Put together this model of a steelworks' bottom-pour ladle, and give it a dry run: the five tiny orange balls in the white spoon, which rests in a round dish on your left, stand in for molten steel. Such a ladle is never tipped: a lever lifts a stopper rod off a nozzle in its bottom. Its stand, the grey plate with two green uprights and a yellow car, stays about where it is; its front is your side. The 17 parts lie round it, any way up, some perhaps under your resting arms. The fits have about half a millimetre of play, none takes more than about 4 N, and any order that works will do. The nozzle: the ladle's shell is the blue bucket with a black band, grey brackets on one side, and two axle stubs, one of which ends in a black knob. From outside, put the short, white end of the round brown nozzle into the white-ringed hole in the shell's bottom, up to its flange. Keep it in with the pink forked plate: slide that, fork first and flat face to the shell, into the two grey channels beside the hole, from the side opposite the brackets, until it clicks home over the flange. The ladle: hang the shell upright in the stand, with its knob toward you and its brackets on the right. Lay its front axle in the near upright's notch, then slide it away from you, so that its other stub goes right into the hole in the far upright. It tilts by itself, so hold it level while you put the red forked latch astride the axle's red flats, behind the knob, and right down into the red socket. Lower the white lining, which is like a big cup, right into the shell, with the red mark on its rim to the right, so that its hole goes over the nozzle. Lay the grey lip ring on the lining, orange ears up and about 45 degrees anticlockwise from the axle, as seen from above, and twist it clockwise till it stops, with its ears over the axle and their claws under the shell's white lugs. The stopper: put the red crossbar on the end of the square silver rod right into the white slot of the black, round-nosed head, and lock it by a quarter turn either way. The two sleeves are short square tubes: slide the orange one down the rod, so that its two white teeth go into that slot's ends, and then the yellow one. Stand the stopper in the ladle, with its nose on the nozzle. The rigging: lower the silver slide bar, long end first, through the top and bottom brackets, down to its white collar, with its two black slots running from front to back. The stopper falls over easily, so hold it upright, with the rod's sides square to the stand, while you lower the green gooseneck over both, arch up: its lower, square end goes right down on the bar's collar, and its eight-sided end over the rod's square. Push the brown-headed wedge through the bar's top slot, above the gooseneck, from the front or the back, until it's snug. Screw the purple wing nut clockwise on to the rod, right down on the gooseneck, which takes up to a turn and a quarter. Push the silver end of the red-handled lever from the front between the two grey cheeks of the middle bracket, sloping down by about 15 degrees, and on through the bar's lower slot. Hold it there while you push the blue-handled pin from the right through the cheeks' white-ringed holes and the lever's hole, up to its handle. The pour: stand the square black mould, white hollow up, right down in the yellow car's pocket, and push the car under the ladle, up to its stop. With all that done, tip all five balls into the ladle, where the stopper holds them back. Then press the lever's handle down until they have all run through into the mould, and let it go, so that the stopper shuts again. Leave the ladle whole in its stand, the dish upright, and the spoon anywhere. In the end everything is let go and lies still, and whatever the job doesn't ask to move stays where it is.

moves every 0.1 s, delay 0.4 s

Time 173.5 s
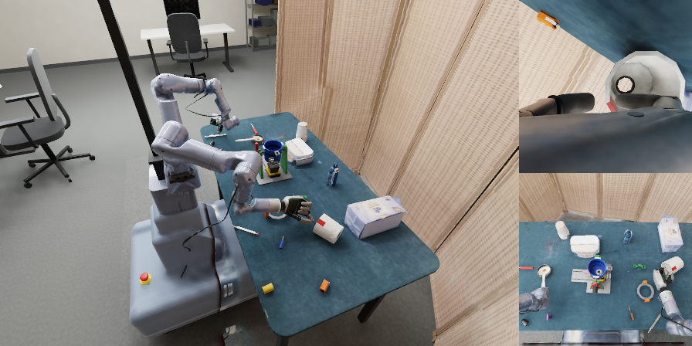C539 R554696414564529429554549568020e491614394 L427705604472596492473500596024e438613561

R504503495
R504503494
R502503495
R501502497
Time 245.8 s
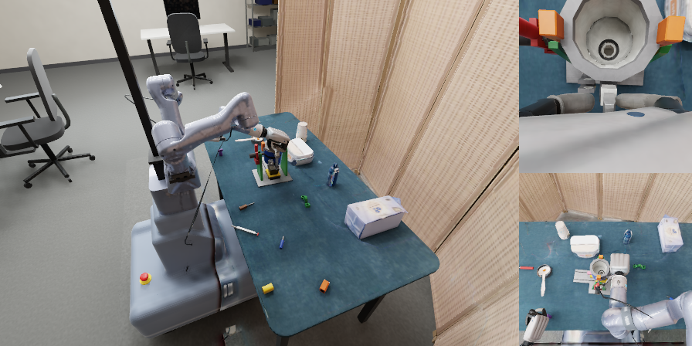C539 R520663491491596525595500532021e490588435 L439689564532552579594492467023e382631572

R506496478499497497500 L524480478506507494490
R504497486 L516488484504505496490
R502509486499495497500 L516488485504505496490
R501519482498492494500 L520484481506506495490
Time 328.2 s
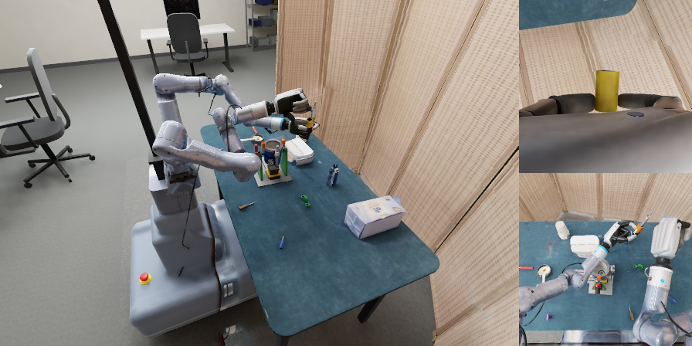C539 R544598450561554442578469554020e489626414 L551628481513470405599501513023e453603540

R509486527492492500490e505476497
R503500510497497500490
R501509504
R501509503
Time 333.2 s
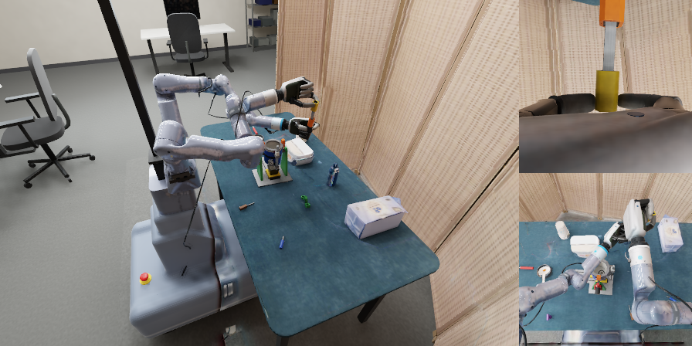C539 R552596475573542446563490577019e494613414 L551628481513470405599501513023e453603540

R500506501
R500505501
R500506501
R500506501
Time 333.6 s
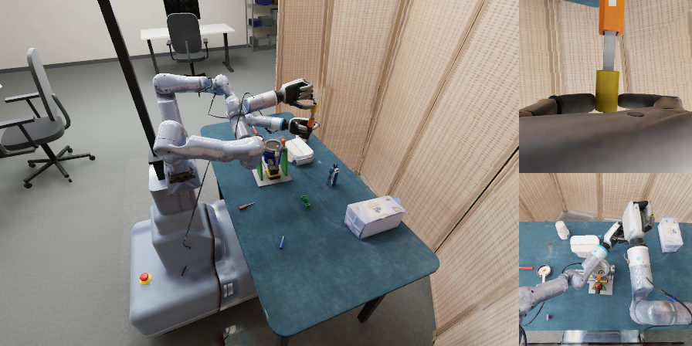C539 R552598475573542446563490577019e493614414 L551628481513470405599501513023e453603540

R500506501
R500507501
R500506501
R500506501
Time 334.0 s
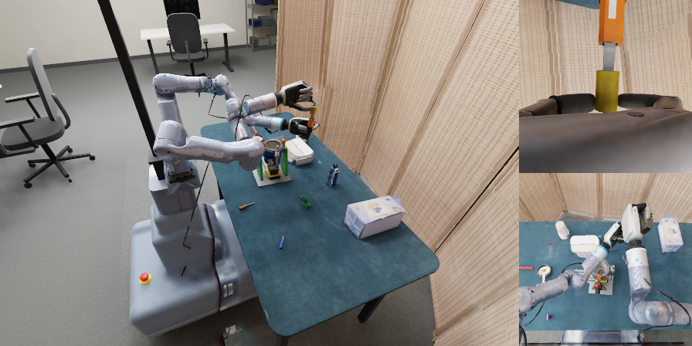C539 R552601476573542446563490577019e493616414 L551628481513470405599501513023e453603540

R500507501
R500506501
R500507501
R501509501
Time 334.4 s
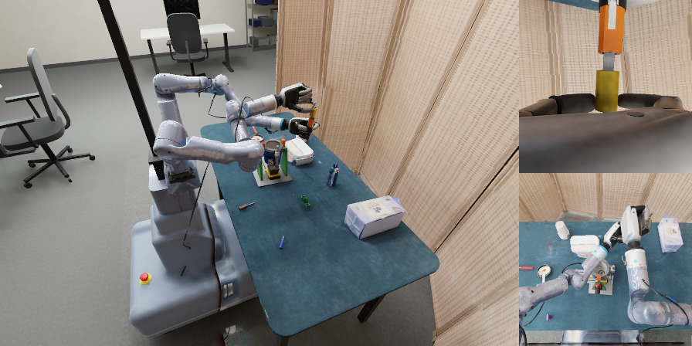C539 R552603476573542446563490577019e493617414 L551628481513470405599501513023e453603540

R501507501
R500503500
hold
hold
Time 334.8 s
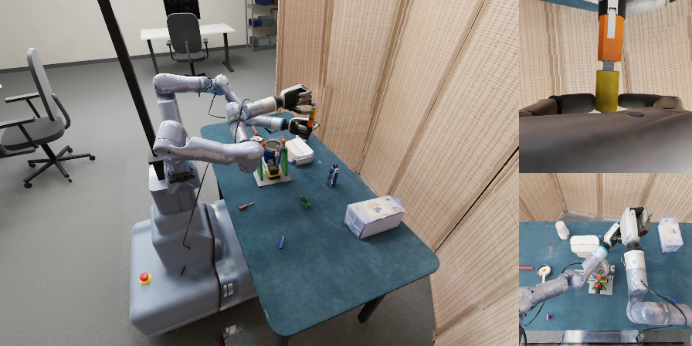C539 R552605477573542446563490577019e492618415 L551628481513470405599501513023e453603540

hold
R500501500500500500514
R500501500500500500508
hold
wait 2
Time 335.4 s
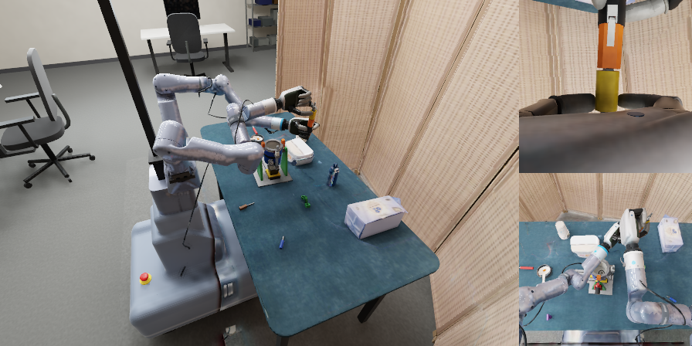C539 R552606477573542446563490577019e492619414 L551628481513470405599501513023e453603540

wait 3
R500500500500500500512
R500500500500500500512
R500500500500500500506
hold
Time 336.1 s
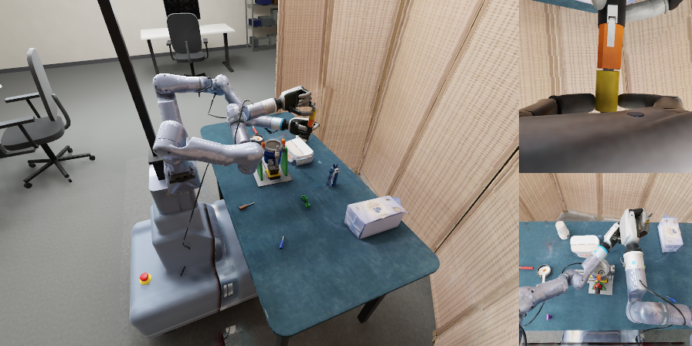C539 R552606477573542446563490577020e492619414 L551628481513470405599501513023e453603540

hold
hold
R494496504
R489493509
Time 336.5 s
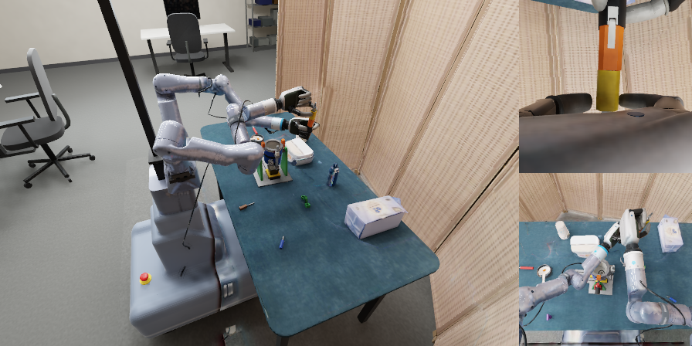C539 R552606477573542446563490577025e492619415 L551628481513470405599501513023e453603540

R483487514502499502500
R480484514505499505500
R487486507509498509500
R496490499512498512500
R501490494513498513500
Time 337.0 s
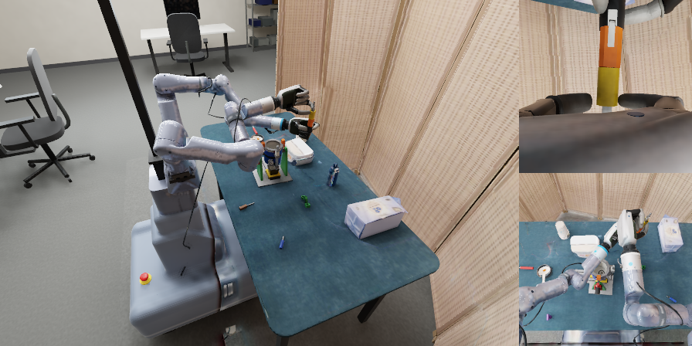C539 R549605479573542446563491577025e492618418 L551628481513470405599501513023e453603540

R500490496513497513500
R500490496512498514500e504483495
R500490496512498514500e504482494
R501490496512498513500
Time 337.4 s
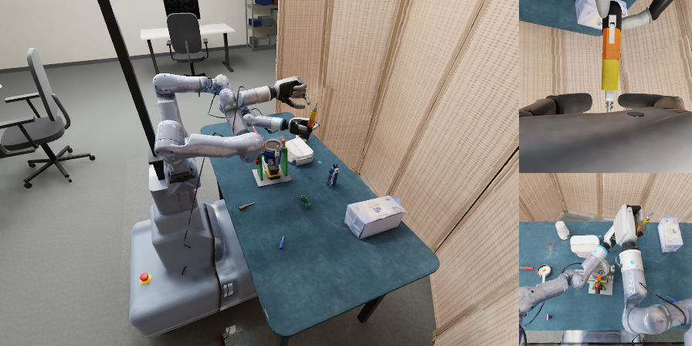C539 R545600481567559454562489577025e493614423 L551628481513470405599501513023e453603540

R502491496513497513500
R502491496513497513500
R502491496513498514500
R502492496512498514500
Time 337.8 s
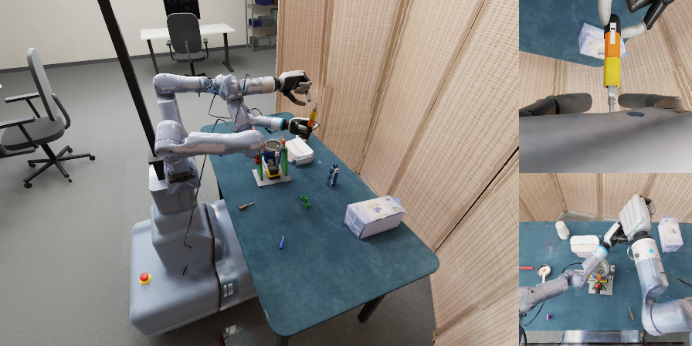C539 R545596479554578468562489577026e494608421 L551628481513470405599501513023e453603540

R502492497512498513500
R503493497513498513496
R504492497513497514500e501490490
R505493496512497514500e501490489
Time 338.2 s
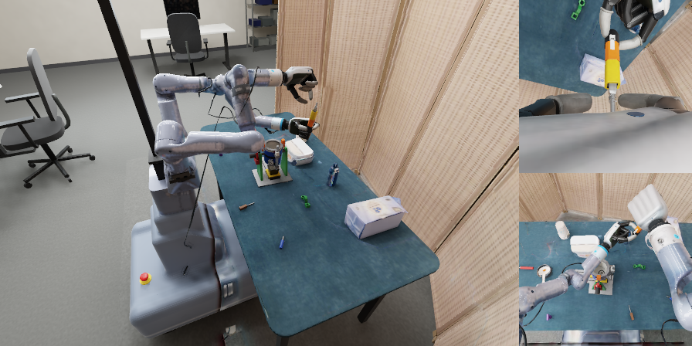C539 R546594478537592485562488577026e494604419 L551628481513470405599501513023e453603540

R505495496512498513500
R506498497513498513500
R507500496513498514500
R508504496512498513500
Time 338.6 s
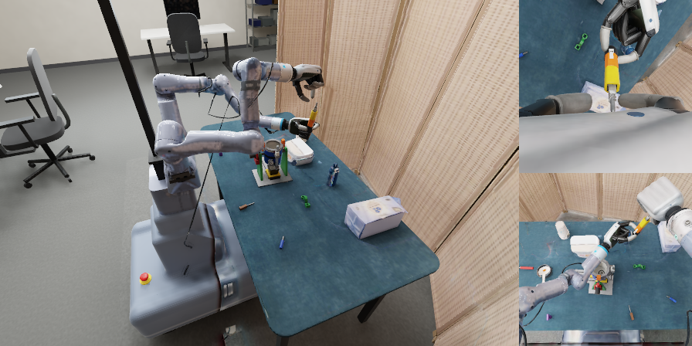C539 R547592476518598502562488577026e495601417 L551628481513470405599501513023e453603540

R507505497510498511500
R505504498507499508500
R504503499506499506500
R504503499506499505500
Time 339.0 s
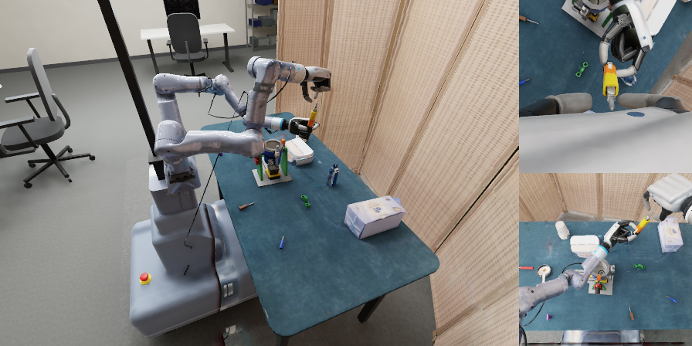C539 R550592475497598519563487577026e495600414 L551628481513470405599501513023e453603540

R505505498505500506500
R504505498505499506500
R504504498505499505500
R503501499503500502500
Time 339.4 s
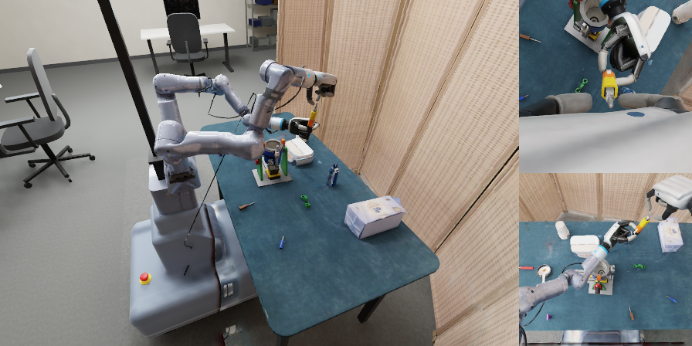C539 R552594474485595528563487577026e495601413 L551628481513470405599501513023e453603540

hold
hold
hold
hold
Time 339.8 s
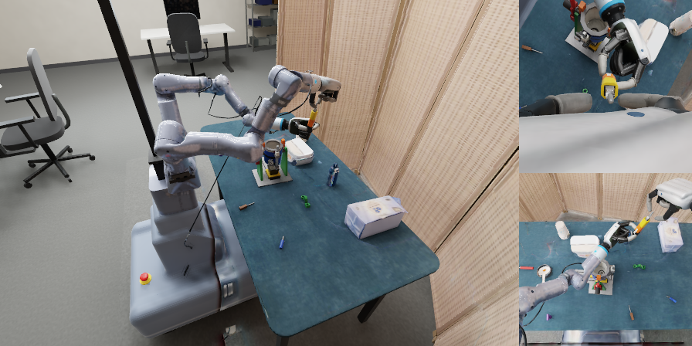C539 R554597473478591534563487576026e495602412 L551628481513470405599501513023e453603540

R500504503501499501500
R500509504501499502500
R500511504500499503500
R500509503
R499507503
R499507503
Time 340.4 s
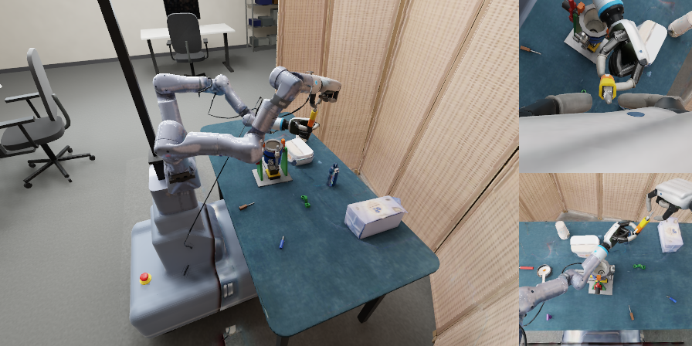C539 R554598474477591534563487577026e495602412 L551628481513470405599501513023e453603540

R499507502
R499508502
R499506501
R500503501
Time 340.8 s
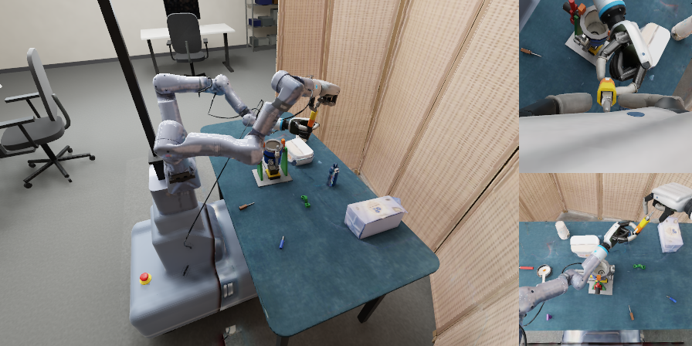C539 R553601476475590534562488577026e495605413 L551628481513470405599501513023e453603540

hold
R501501500500501501487
R500501500500500501487
hold
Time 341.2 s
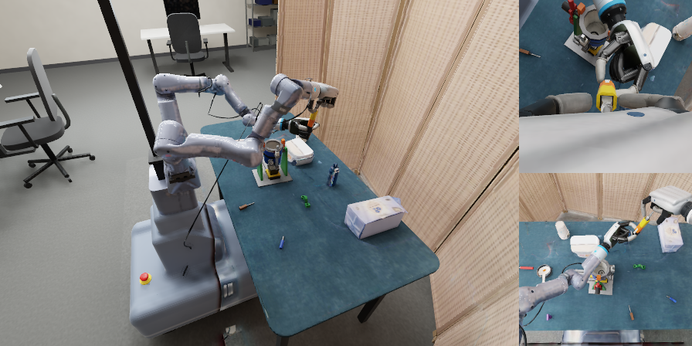C539 R553603476475590534562488577026e495607413 L551628481513470405599501513023e453603540

hold
hold
hold
hold
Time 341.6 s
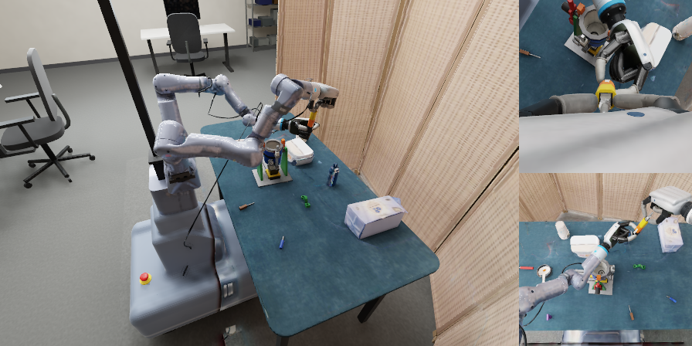C539 R553603476474590534563489577014e495607413 L551628481513470405599501513023e453603540

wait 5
R500500500500500500487
R500500500500500500487
hold
hold
hold
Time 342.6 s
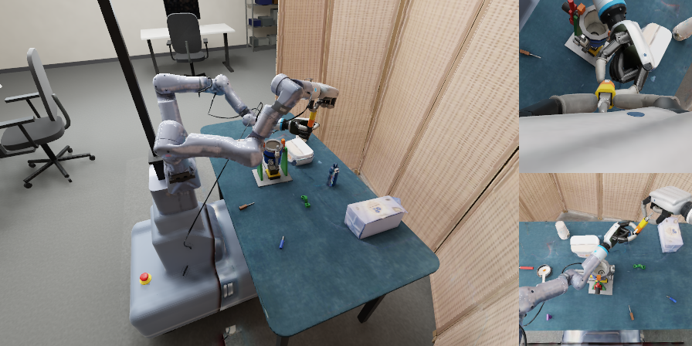C539 R553603476474590534563489577012e495607413 L551628481513470405599501513023e453603540

hold
hold
hold
hold
L500500500500500500514
L500500500500500500508
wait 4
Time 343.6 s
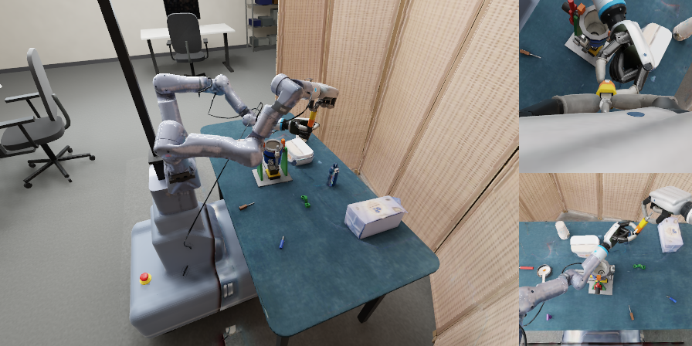C539 R553603476474590534563489577009e495607413 L551628481513470405599501513023e453603540

hold
hold
L500500500500500500511
L500500500500500500511
L500501500500500500505
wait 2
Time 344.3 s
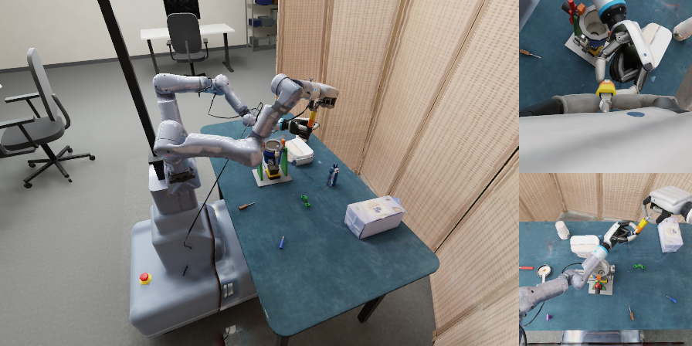C539 R553603476474590534563489577009e495607413 L551628481513470405599501513025e453603540

hold
L498503507
L498505515
L495509526503500501500
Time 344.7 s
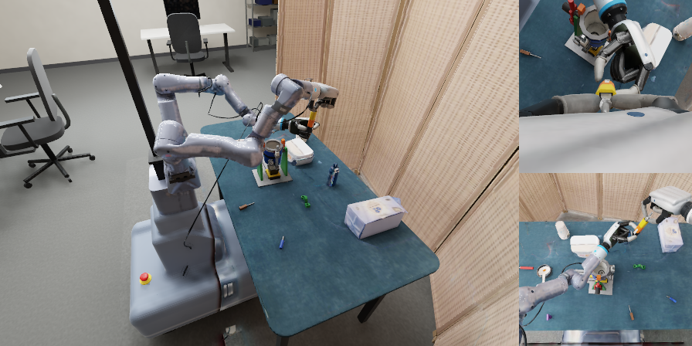C539 R553603476474590534563489577009e495607413 L552628481513470405599501514029e453603540

L492511531505499501500
L494508523503499500500
L488508519508499501500
L480510523514499502500
L485506523510498503500
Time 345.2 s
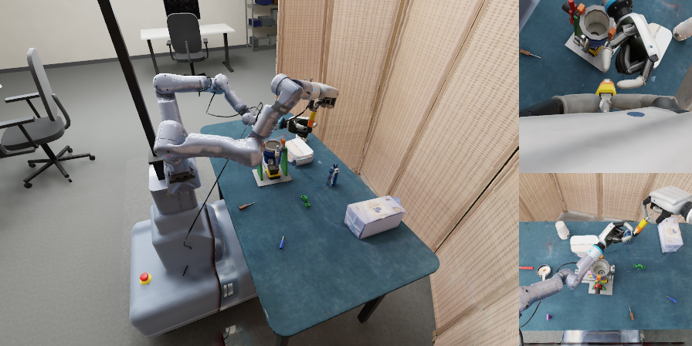C539 R553603476474590534563489577009e495607413 L550630488513472405599501514029e451602544

R490508507499505501496 L487506520509498503500
R480516515498511501496 L483508519511499502500
R477521517496510501496 L484508522511498502500
R478519516496510501496 L484508522511498502505
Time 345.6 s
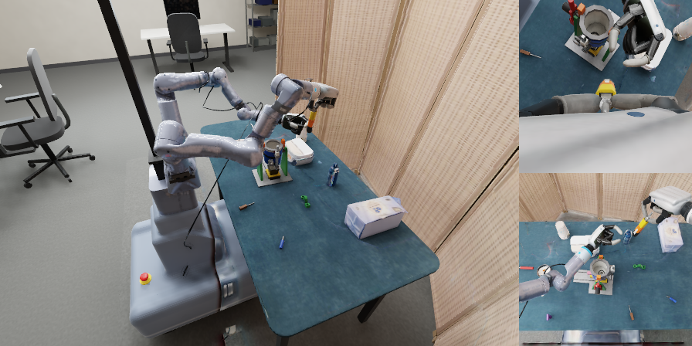C539 R553603476474590534563489577009e495608413 L544634497515485402599501515029e448597552

R477519517497512501496 L482508523512498503505
R478519516497511501496 L484508523512498503500
R478519516496510501496 L484507522511498502500
R477519517497511501497 L482508522512498502500
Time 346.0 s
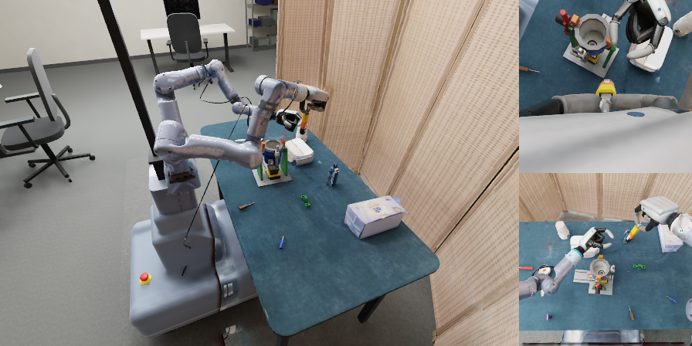C539 R545609482476590536573492568009e493613418 L538637504517501401598502517029e444589557

R477518516497511501497 L483508521511498503500
R478518515497511501497e494497522 L484508522511498503500
R477519517497511502497e493495524 L483508521512499502500
R478519516496510502497 L484507520512499502500
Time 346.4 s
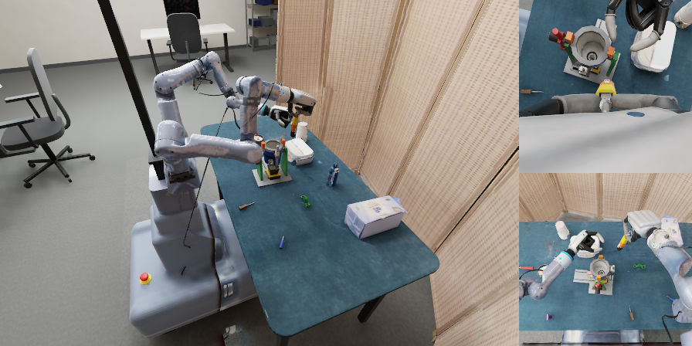C539 R536616489480591537583496556009e491616427 L530640513519519404598502520030e440581561

R478519516496511501497 L483507521512498502500
R477520516497512501497 L482508522512498503500
R479518514497510501497 L483508520511498503500
R489519507498505501497 L482508522512498502500
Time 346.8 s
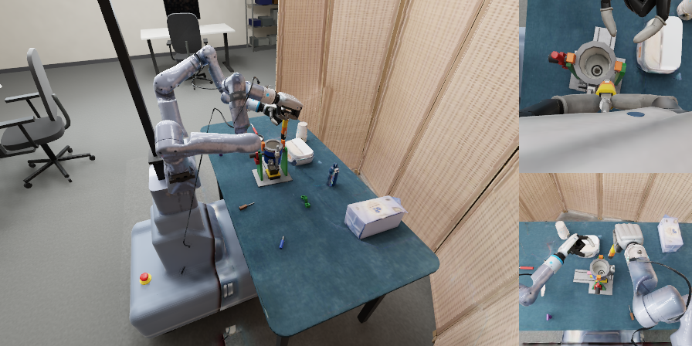C539 R526624496483591537591500542009e487616437 L523644521520536409598502522030e436575562

R496521502 L480509525514498502500
R499517500 L485507520511498502500
R499513500e503502494 L487505516509498502500
R500512500e505501493 L487505515509499502500
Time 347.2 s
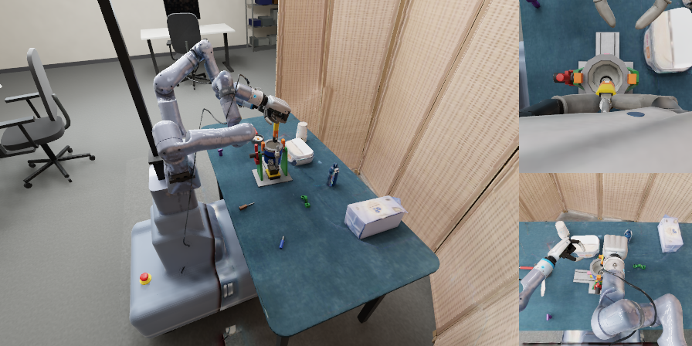C539 R518631502487593536596503529009e482617447 L516647529520553417597502524030e433569563

R501512499 L488505515508499502500
R500510500 L490504512507499501500
R500507500 L493503508504499501500
R500507500 L497501504
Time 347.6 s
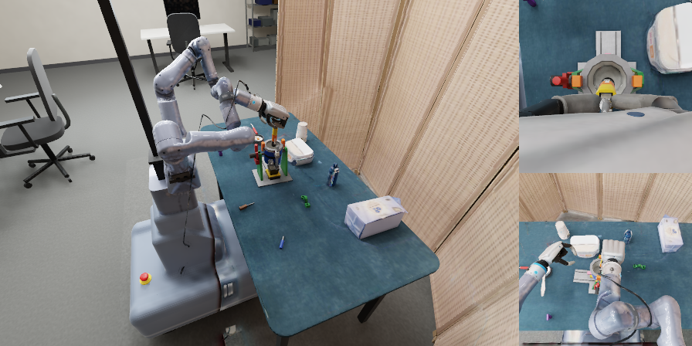C539 R517638503487592536596503528009e481620446 L509651537520566427596501527030e430566562

R500508500e504498496
R500508500e505496495
R501507499
R500507499
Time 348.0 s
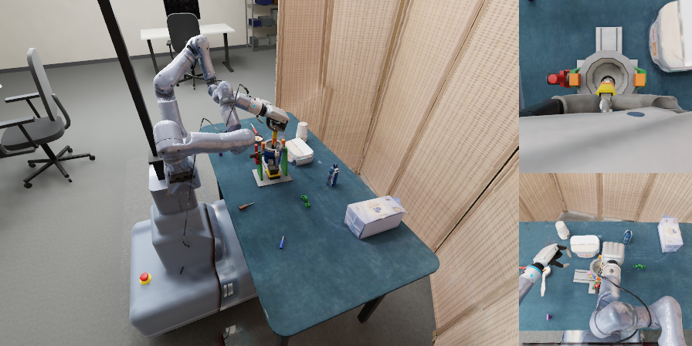C539 R517641503487593535596503528009e482622444 L506652541519572433596500528030e429564562

R499508499
R500505500
R500502500e503494499
Re503493499
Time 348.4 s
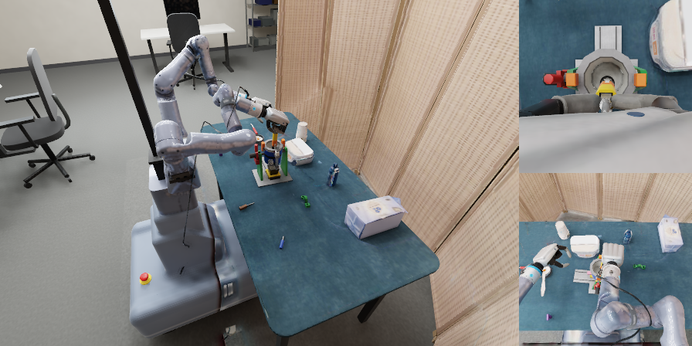C539 R517645502487593535596503528009e483622442 L506652542519572433596500528030e429564562

hold
hold
hold
hold
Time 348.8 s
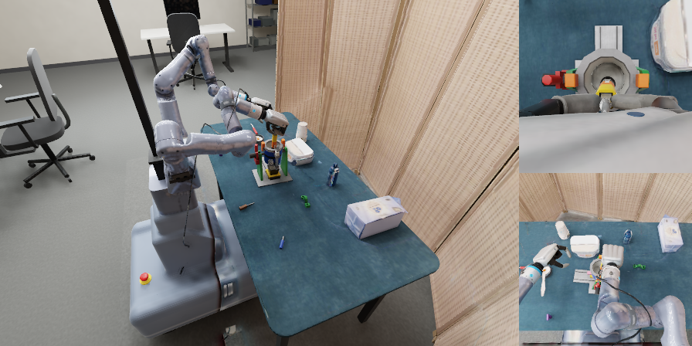C539 R517646503487593536596503528009e483622441 L506652542519572433596500528030e429564562

R501503499501503501497
R501506499501504501497
R501507499501504501497
R500507500
R500507500e504497496
R500506500e505494495
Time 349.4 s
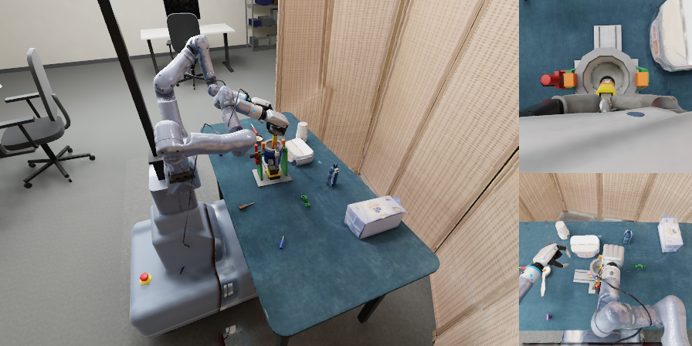C539 R517647502487592537597503526009e483622441 L506652542519572433596500528030e429564562

R501506499
R500507499
R500507500
R500507501
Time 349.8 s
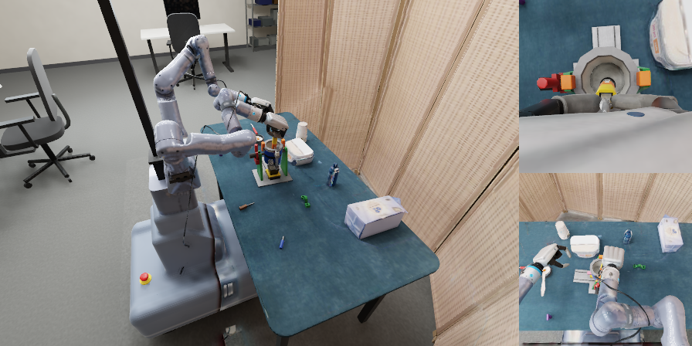C539 R517649502487592538597504523009e483622441 L506652542519572433596500528030e429564562

R500507500e503497496
R500506500e504495496
R500506499
R500507500
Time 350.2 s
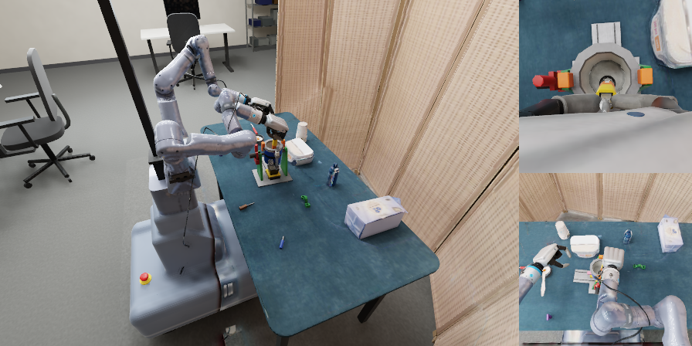C539 R517652502487592538597504523009e484622440 L506652542519572433596500528030e429564562

R500507500
R500506501
R500507500e503497496
R500507500e504495496
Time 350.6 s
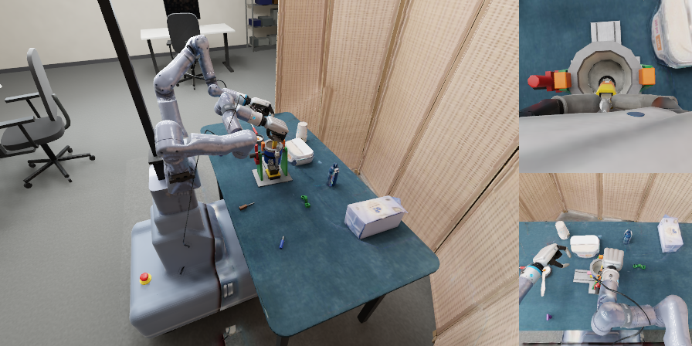C539 R517654502487592538597504523009e485622439 L506652542519572433596500528030e429564562

R501504499
R501503500
R501503499
R500504499
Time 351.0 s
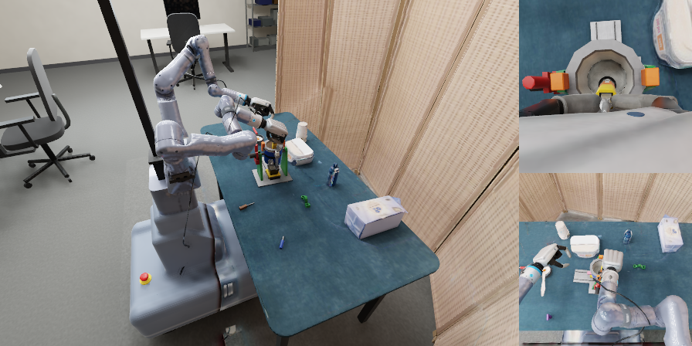C539 R517657502487592538597504523009e485622438 L506652542519572433596500528030e429564562

R500504500
R500503501e503495498
R500503501e503494498
R500503500
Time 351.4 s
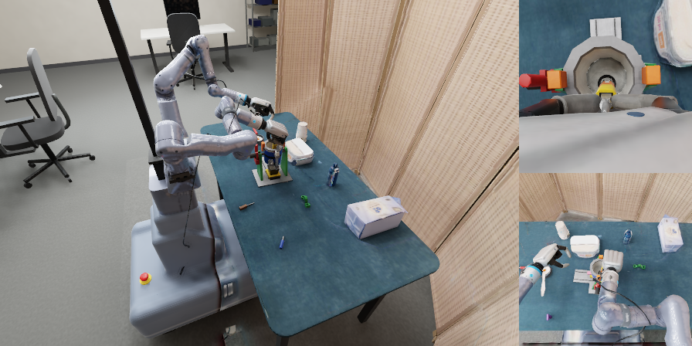C539 R517658502487592538597504523009e485622438 L506652542519572433596500528030e429564562

R500503500
R500503499
R500502499
R500500500
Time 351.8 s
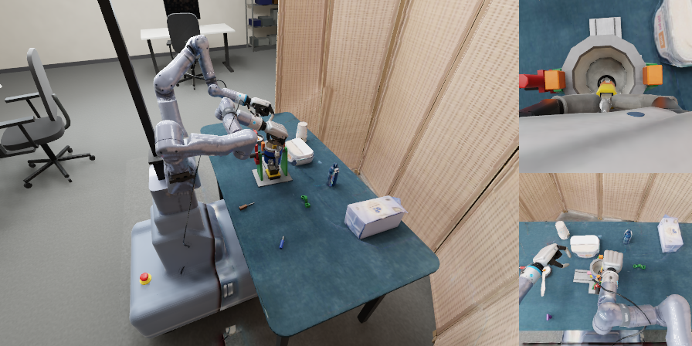C539 R517660502487592538597504523009e486621437 L506652542519572433596501528030e429564562

hold
hold
hold
hold
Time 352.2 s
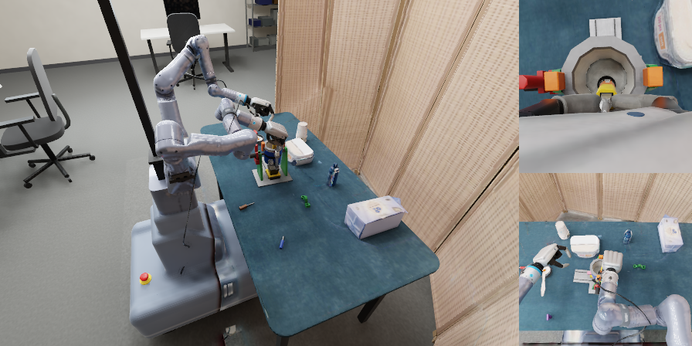C539 R517660503488592538597503523009e486621437 L506652542519572433596501528030e429564562

R500500499500500500514
R500500500500500500508
hold
hold
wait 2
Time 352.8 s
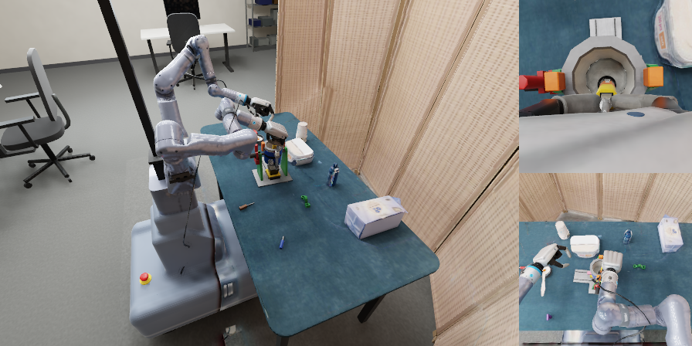C539 R517660502487592538597504523009e486621437 L506652542519572433596501528031e429564562

hold
hold
R500500500500500500511
R500500500500500500511
R500500500500500500507
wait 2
